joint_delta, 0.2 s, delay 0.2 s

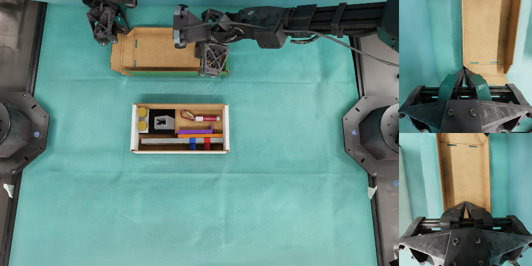R joints -25 27 11 6 25 -30, 218 3 17, 16 43 -89, 99 -5 16, 0. L joints 55 13 30 -29 37 74, 282 192 24, 0 -36 -93, -100 -2 1, 0. Camera -130 9 684, 20 -2 -98, 1 -100 2

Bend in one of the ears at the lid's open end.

R506508511494508506500 L483468508513509466500
